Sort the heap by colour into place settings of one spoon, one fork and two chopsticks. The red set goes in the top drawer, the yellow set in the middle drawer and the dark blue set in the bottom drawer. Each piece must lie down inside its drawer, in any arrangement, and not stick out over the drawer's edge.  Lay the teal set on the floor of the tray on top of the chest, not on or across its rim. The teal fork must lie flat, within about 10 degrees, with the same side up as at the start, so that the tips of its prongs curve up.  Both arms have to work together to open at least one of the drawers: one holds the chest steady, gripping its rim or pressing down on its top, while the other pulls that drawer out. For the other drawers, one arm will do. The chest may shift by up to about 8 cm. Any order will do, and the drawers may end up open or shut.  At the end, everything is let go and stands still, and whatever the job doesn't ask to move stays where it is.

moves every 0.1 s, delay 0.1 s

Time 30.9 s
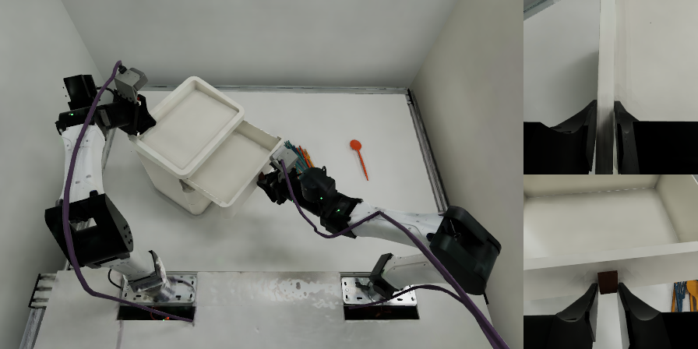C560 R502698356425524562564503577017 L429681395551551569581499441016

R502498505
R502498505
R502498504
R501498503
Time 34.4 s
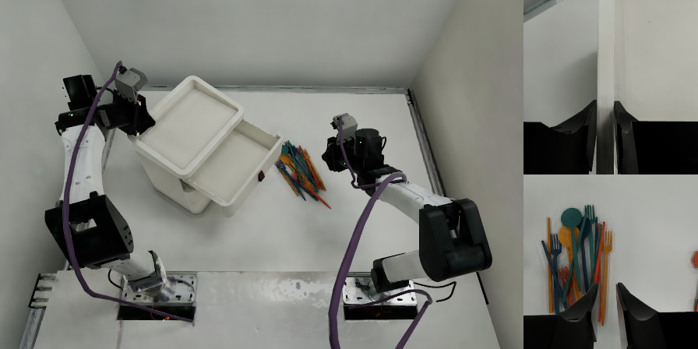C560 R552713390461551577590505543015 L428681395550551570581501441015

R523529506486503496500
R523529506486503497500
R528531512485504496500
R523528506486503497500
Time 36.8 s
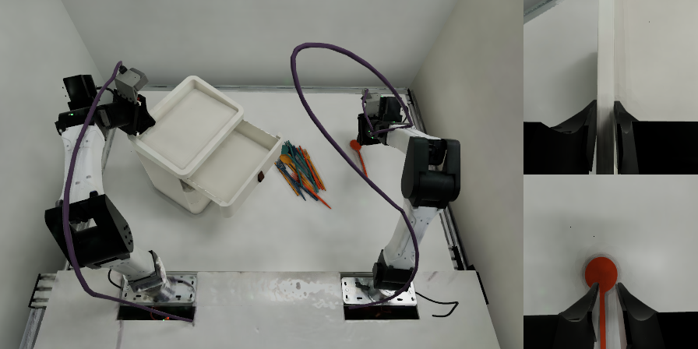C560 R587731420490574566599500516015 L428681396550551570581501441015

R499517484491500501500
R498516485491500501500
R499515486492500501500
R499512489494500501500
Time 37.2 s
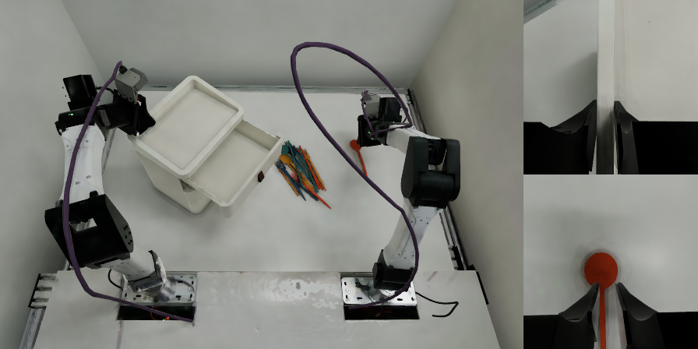C560 R587733418490576564599500515015 L428681396550551570581501441015

R499507493496500501500
R499502497
hold
hold
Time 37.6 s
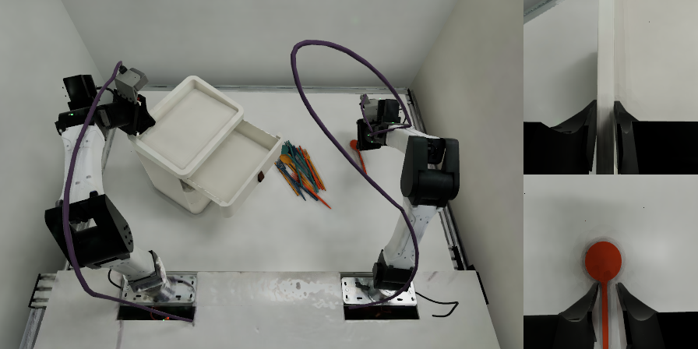C560 R587736416490579560599501515015 L428681396550551570581501441015

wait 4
R501499502
hold
hold
hold
R500499501
R500499501
R497500500502500500500
R494502498
R494506496
R495511494500500500500
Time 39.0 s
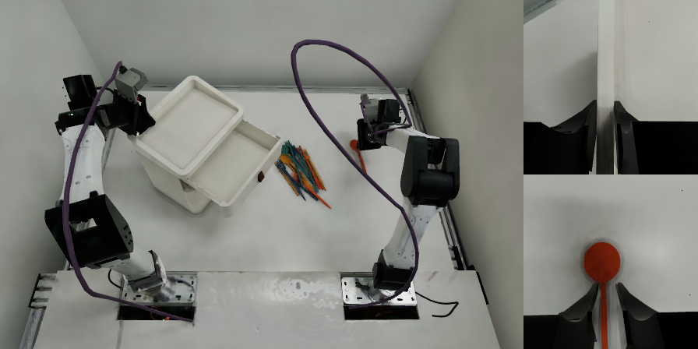C560 R587735416490579561599501515015 L428681396550551570581501441015

R497515490498500501500
R496517490496500501500
R496519489496500501500
R496522488495500501500
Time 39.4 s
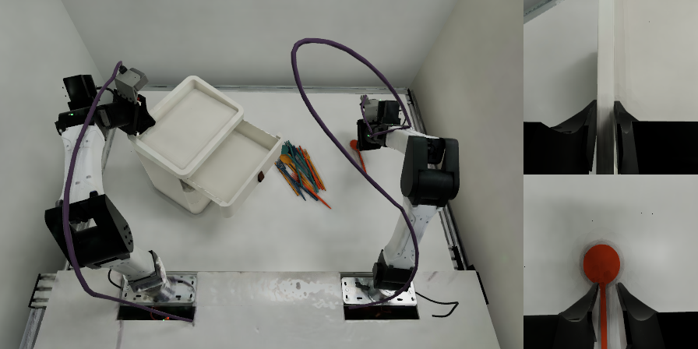C560 R587737416490578561599501515015 L428681396550551570581501441015

R497519489495500501500
R497518489496500501500
R497517489496500501500
R497518489495500501500
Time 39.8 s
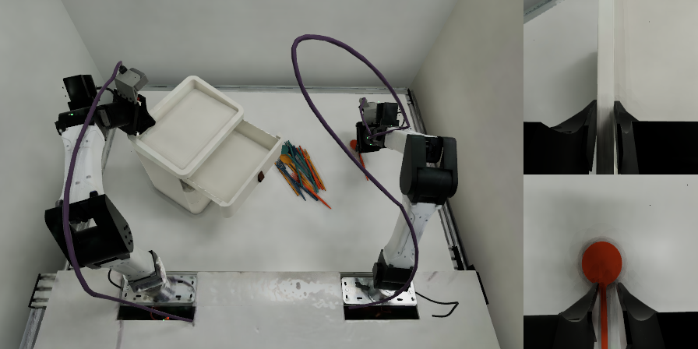C560 R587739416490580560599501515015 L428681396550551570581501441015

R496518488495500500500
R496518487495500500500
R497518487495500500500
R496518487495500501500
R496518487495500501500
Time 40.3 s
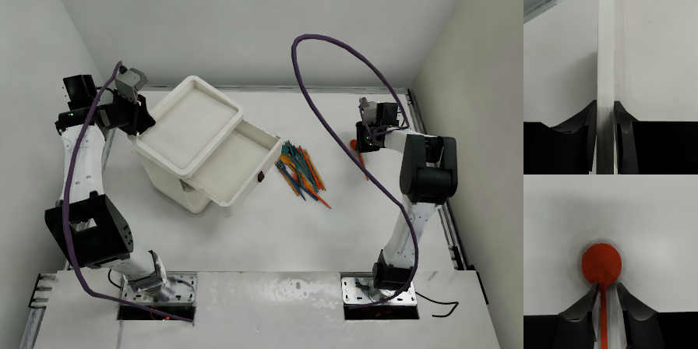C560 R587739416490579560599501515015 L428681396550551570581501441015

R496518486494500501500
R496518485494500501500
R496517485494500501500
R497516485493500501500
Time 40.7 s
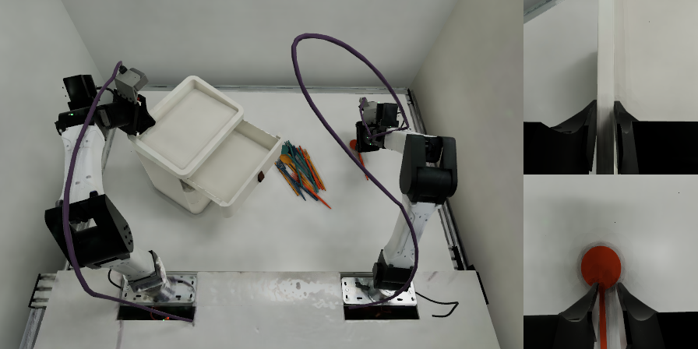C560 R587739417490578562599501515015 L428681396550551570581501441015

R496516484493500501500
R497516484492499500500
R497516483492499500500
R497516484492499500500
R500500500500500500500
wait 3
R499496500
R499491501501500500500
R498484501
R498476501
R498478499503499500500
R497479496504499500500
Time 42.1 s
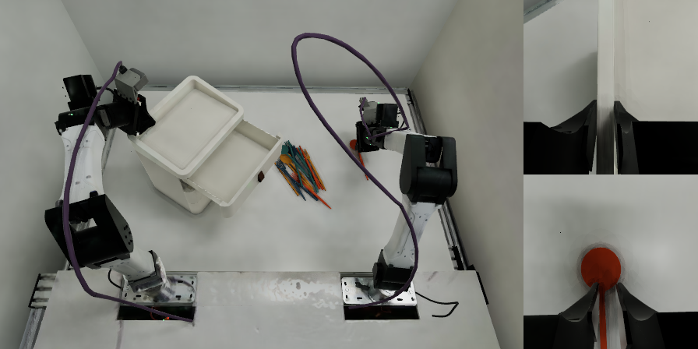C560 R587739417490578562599501515015 L428681395550551570581501441015

R496480494505499501500
R495482493507499501500
R496481497507499501500
R497480502507500500500
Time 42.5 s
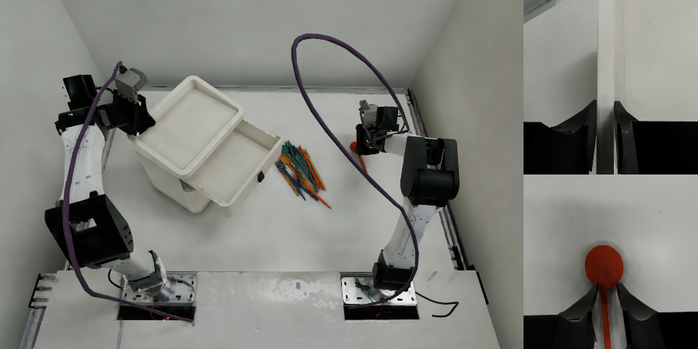C560 R586740414490578562599501515015 L428681395550551570581501441015

R498479506506500500500
R499480506505500500500
R498479506505500500500
R498479506505500500500
R499480506505500500500
R499481506505500500500
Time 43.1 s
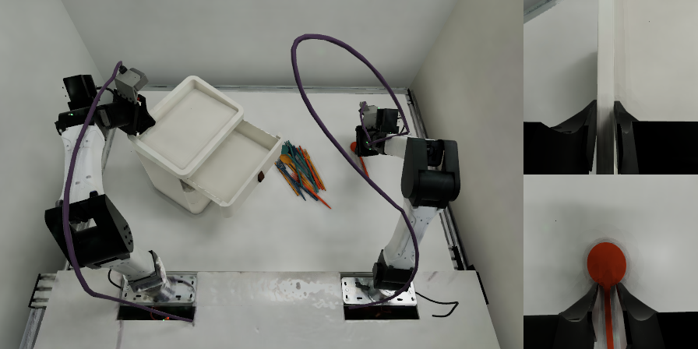C560 R586739413489577563599502515015 L428681395550551570581501441015

R500483507505500500500
R500490505504500500500
R500496503
R500500503
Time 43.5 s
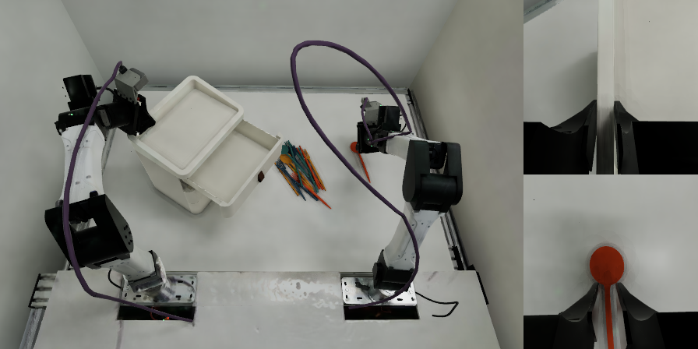C560 R586735414489575566599501515015 L428681395550551570581501441015

R500501502
R500501502
R500501502
R500501502
hold
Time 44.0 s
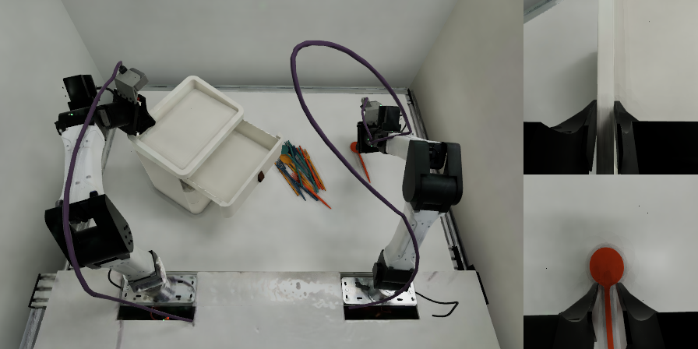C560 R586735414489574566599501515015 L428681395550551570581501441015

hold
hold
hold
R500502499
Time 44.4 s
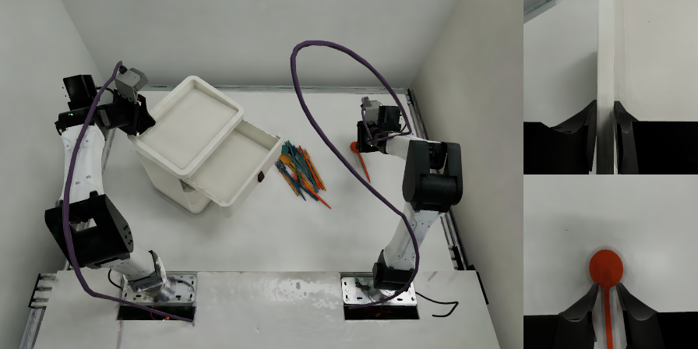C560 R586735415489573567599501515015 L428681395550551570581501441015

R502505494499498500500
R504509489499497500500
R504512488498497500500
R504511491498497500500
R502507498499497500500
R503509499
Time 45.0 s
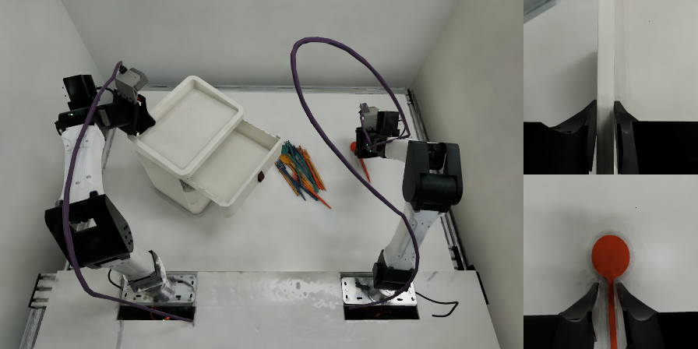C560 R585738411488576564599502516015 L428681395550551570581501441015

R503509498
R503512497497498500500
R503514496496498500500
R503516496496498500500
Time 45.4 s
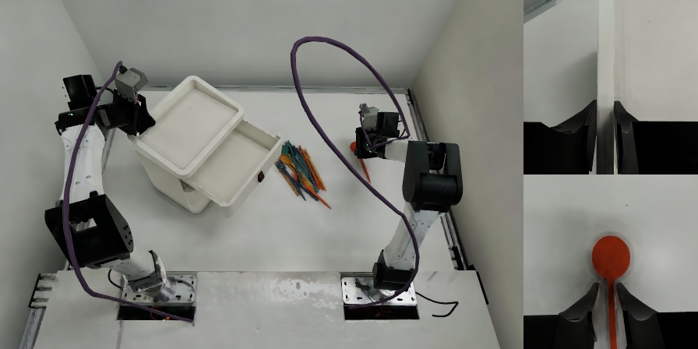C560 R585739411488575565599501516015 L428681395550551570581501441015

R503517496496498501500
R503517496496498501500
R503517496496498501500
R503514497496498500500
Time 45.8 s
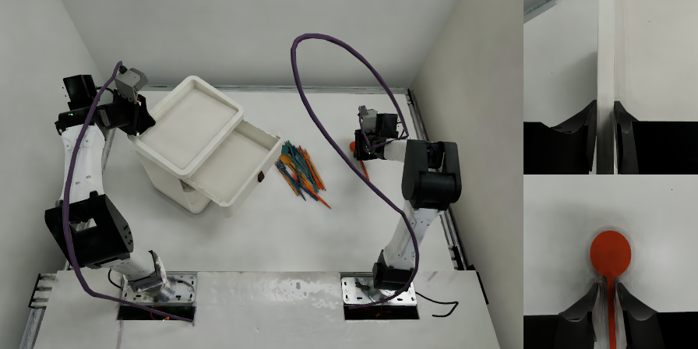C560 R585741411488577563599502516015 L428681395550551570581501441015

R504511497497498500500
R504511497497498500500
R504511497497498500500
R504511497497498500500
R504511497497498500500
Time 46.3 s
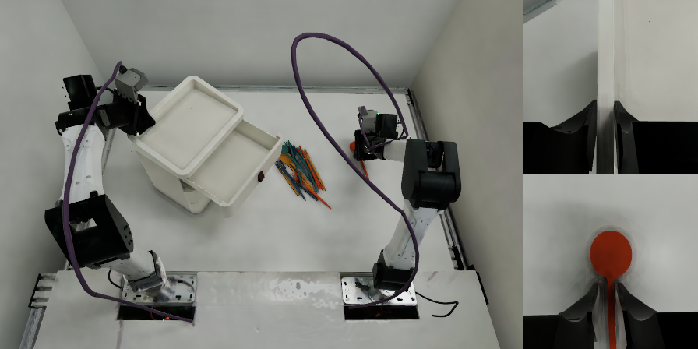C560 R585742411488576563599502517015 L428681395550551570581501441015

R503511496496499500500
R502511495496500500500
R502511494495500500500
R501511492495500500500
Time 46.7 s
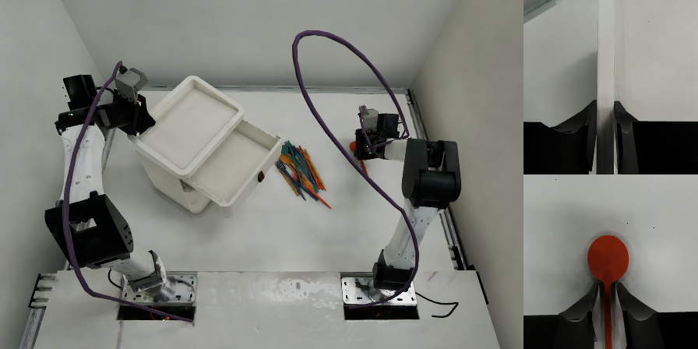C560 R586742412486575564598502518015 L428681395550551570581501441015

R501511492495500500500
R500511491495501500500
R500511490495501500500
R500511490495501500500
R501507489496501500500
R502503489497501500500
R501496489497501500500
R501489488497501500500
R501482488497501500500
R501476489497501500500
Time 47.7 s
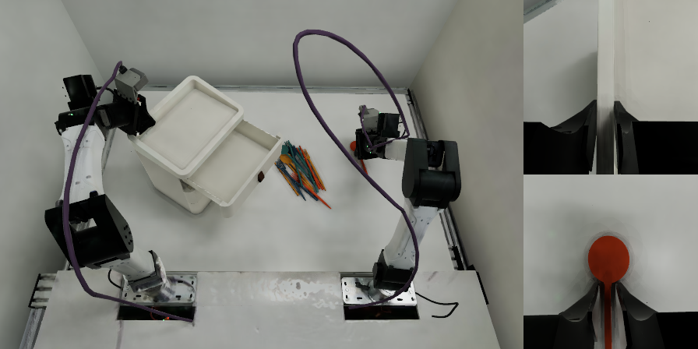C560 R586742412486575564598502519015 L428681395550551570581501441015

R501476489500501500500
R501474493505501499500
R501474497510501499500
R501473498513500499500
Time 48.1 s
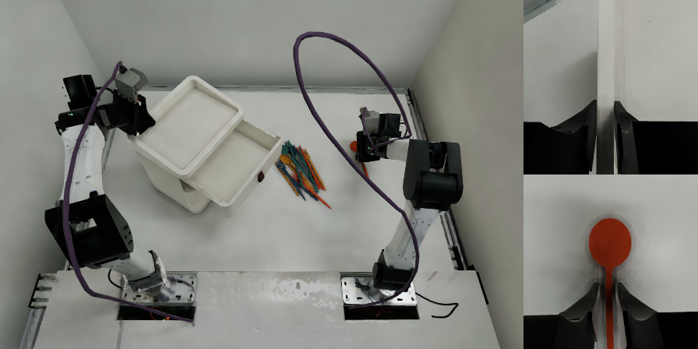C560 R586742408486579560598503518015 L428681395550551570581501441015

R501473504513500499500
R501473509512500499500
R500473511510500499500
R500473511510500499500
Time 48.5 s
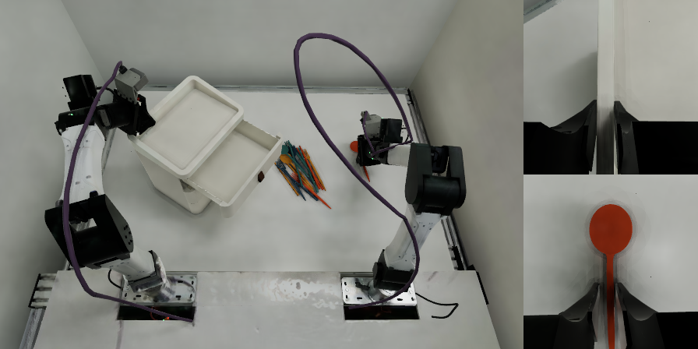C560 R587742405486577562598503518015 L428681395550551570581501441015

R500473510509500499500
R500475510509500499500
R500480508507500500500
R499489505504500500500
